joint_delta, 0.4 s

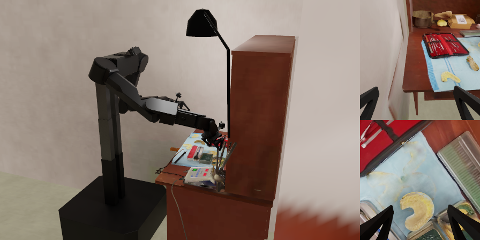R joints -61 8 59 -29 -41 40 51, 618 -66 51, 19 31 -93, 87 -50 2, 75. L joints -22 -6 3 123 5 1 -31, 333 241 124, 93 3 -35, 2 -100 -2, 99. Camera 1010 -1656 804, -33 88 -34, 93 35 0

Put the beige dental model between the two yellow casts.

R507492508523507508485501 L500500500500500500500499
